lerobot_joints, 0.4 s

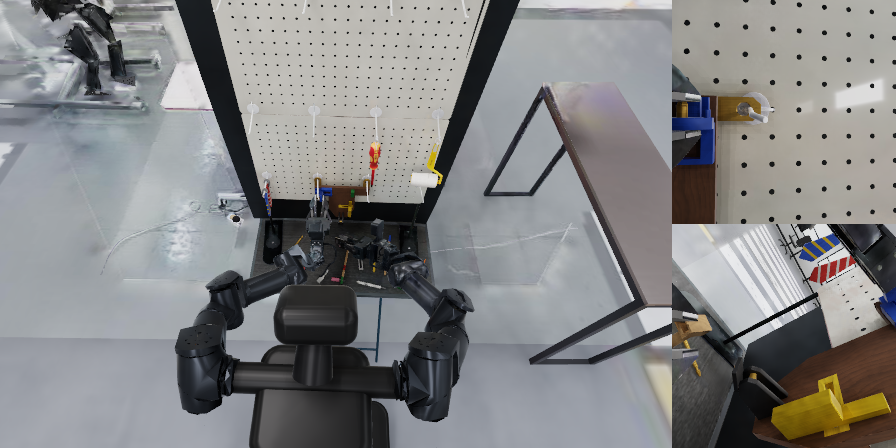R joints -40 -27 62 -58 -65 1 33, 573 -47 178, 48 85 -23, 75 -53 -41, 21. L joints -46 15 -78 -64 37 -28 56, 634 31 342, 97 0 26, 0 -100 1, 21. Camera -149 -43 1369, 55 1 -83, 3 -100 1
{"right_j1.pos": -39.5, "right_j2.pos": -27.2, "right_j3.pos": 62.1, "right_j4.pos": -58.1, "right_j5.pos": -64.9, "right_j6.pos": 0.8, "right_j7.pos": 32.7, "right_grip.pos": 20, "left_j1.pos": -46.0, "left_j2.pos": 14.9, "left_j3.pos": -77.6, "left_j4.pos": -63.7, "left_j5.pos": 37.2, "left_j6.pos": -28.1, "left_j7.pos": 56.2, "left_grip.pos": 20}

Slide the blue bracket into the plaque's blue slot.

{"right_j1.pos": -39.5, "right_j2.pos": -27.2, "right_j3.pos": 62.1, "right_j4.pos": -58.1, "right_j5.pos": -64.9, "right_j6.pos": 0.8, "right_j7.pos": 32.7, "right_grip.pos": 19, "left_j1.pos": -46.3, "left_j2.pos": 13.2, "left_j3.pos": -77.8, "left_j4.pos": -62.3, "left_j5.pos": 36.8, "left_j6.pos": -27.8, "left_j7.pos": 56.4, "left_grip.pos": 0}
